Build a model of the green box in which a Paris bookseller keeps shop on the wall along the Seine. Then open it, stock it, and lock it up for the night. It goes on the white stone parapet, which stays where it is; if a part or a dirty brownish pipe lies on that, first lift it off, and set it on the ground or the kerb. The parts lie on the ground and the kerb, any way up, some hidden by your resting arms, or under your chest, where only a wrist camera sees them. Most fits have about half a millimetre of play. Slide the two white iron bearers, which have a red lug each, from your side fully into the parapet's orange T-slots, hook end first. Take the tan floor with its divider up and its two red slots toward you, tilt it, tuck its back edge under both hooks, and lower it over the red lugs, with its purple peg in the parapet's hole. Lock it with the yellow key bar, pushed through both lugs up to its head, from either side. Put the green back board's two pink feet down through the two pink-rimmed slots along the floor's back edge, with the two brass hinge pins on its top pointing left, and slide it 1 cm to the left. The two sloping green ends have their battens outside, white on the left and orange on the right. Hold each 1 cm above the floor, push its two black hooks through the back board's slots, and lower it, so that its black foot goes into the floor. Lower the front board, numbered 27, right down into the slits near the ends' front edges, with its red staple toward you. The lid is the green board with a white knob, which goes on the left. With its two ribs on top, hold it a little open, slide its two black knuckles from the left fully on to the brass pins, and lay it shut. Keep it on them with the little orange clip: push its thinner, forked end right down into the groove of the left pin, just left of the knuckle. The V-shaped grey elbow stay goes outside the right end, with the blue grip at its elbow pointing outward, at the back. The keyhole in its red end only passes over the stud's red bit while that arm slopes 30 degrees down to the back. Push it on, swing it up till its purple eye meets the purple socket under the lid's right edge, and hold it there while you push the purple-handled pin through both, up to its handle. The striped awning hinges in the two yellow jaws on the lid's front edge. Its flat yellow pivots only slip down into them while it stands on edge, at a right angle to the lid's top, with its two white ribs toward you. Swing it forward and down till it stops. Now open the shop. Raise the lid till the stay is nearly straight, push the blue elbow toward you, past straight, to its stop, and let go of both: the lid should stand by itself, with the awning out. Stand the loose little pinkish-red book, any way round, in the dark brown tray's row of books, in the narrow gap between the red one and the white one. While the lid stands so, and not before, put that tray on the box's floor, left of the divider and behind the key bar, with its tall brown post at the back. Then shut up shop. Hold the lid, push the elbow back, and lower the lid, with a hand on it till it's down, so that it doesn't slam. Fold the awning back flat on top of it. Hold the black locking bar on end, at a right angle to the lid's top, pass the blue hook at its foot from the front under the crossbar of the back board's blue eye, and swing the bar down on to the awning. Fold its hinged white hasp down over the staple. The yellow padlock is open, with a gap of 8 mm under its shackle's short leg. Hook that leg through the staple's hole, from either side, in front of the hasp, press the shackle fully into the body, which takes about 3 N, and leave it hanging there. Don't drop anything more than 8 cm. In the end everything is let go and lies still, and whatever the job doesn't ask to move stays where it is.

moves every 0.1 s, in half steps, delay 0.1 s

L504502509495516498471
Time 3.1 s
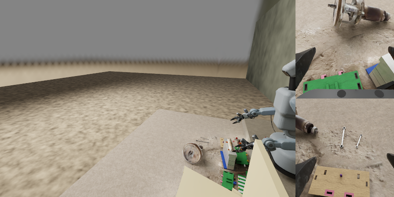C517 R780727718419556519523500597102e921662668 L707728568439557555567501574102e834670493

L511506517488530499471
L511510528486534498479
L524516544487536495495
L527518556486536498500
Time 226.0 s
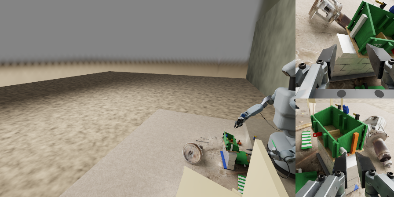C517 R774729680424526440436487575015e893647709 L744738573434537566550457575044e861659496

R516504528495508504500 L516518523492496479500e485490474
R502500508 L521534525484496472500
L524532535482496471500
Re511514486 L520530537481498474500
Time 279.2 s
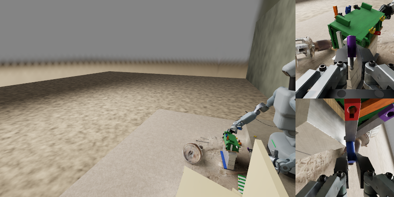C517 R743759676419533452454413517013e865667698 L743726566471517594595511527013e823650472

L499502489504496494490e520516513
Le520516513
L496498497
hold
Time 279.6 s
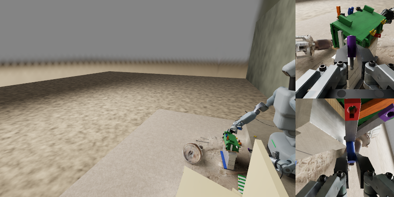C517 R743759676420534451453413517013e864667699 L743726564469515594595507530013e826652474

hold
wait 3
R498500496
R496500495501502502490
R496500493
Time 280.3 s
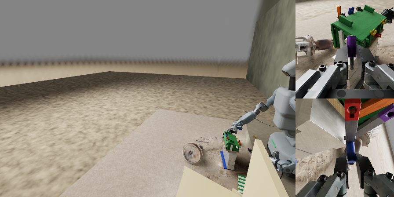C517 R743759676419534452454413516013e864667699 L743726564469515594595507530013e826652474

R498498487
R498498487e493492508
R499500489e490490512
R500500491
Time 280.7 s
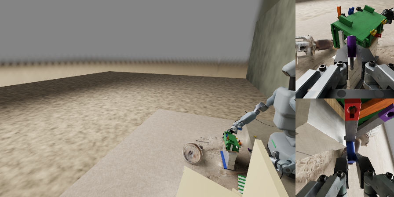C517 R743759675418533453454413517013e864666700 L743726564469515594595507530013e826652474

R499498494
R497498495
R499500494
R498500492
R497498488e491492509
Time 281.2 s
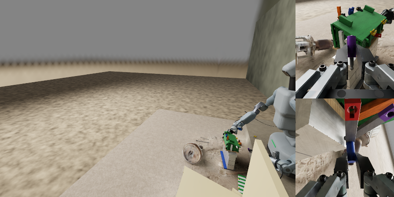C517 R743759675419534453454413516013e863665701 L743726564469515594595507530013e826652474

R497498486e489490510
R497498486
R496498482
R497498479
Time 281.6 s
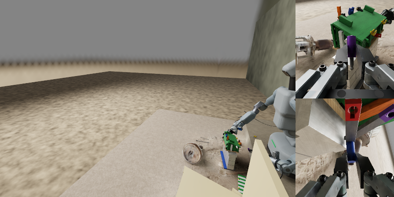C517 R743759674419534453454413516013e862664702 L743726564469515594595507530013e826652474

R496496478
R496496478
R496498482
R497498490e493496504
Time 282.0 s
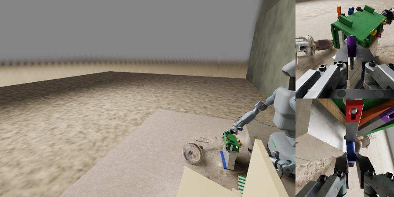C517 R742759672419534453454413516013e862664702 L743726564469515594595507530013e826652474

R499498494e494494505
R499498494
R500498496
R500498496
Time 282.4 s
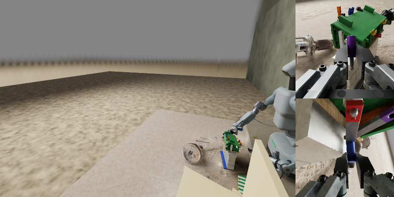C517 R742759671419534453454413516013e861664702 L743726564469515594595507530013e826652474

R498498496
R498498496
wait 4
R500498500503502501490
R501498502505504502490
R502498504505506502490
R503498505504506500490
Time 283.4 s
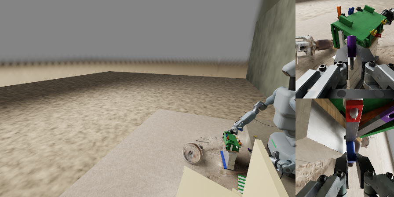C517 R742759671418534455455412515013e862663703 L743726564469515594595507530013e826652474

R504500503
R501500502
hold
hold
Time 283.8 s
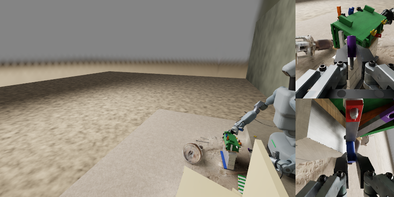C517 R742759672417535457455412515013e864663703 L743726564469515594595507530013e826652474

hold
hold
hold
R500500500
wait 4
R501500497
R500500496
hold
hold
hold
